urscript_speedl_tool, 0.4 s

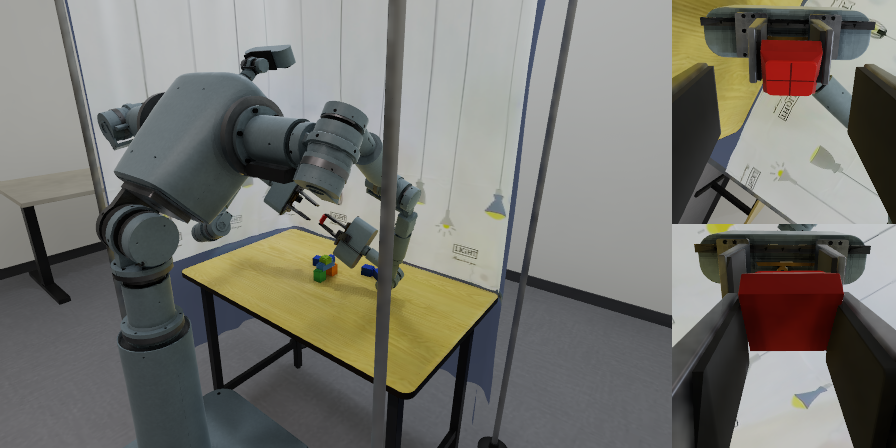R -35 476 1334, -75 -40 52, 53 -84 12, 31. L -90 447 1362, 75 41 -52, 54 -83 13, 51. Camera 686, 0 34 94, 100 0 0

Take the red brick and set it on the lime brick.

speedl(in_tool([0.001, 0.001, 0.001, -0.01, 0.01, 0.00]), a=5) # right
rq_move(183) # right
speedl(in_tool([-0.003, -0.001, 0.008, 0.01, 0.02, 0.00]), a=5) # left
rq_move(109) # left
